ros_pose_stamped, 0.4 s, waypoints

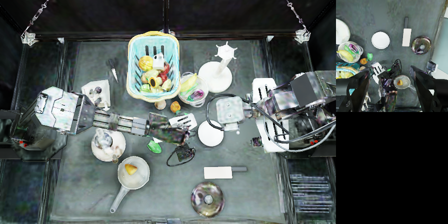R -62 -201 353, 0 9 -100, -100 -4 0, 61. L 33 -11 64, 42 12 -90, 38 -92 6, 49. Camera -205 2 910, 31 -1 -95, -1 -100 1
right_pose: {position: {x: -0.0625, y: -0.2011, z: 0.3533}, orientation: {x: -0.720, y: 0.692, z: 0.033, w: 0.034}}
right_gripper: {position: 0.0612}
left_pose: {position: {x: 0.0329, y: -0.0113, z: 0.0644}, orientation: {x: -0.954, y: -0.198, z: -0.224, w: 0.014}}
left_gripper: {position: 0.0494}

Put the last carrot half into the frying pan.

right_pose: {position: {x: -0.0626, y: -0.2014, z: 0.3532}, orientation: {x: -0.721, y: 0.692, z: 0.033, w: 0.033}}
left_pose: {position: {x: 0.0581, y: -0.0309, z: 0.0673}, orientation: {x: -0.952, y: -0.166, z: -0.258, w: 0.020}}
left_gripper: {position: 0.0497}
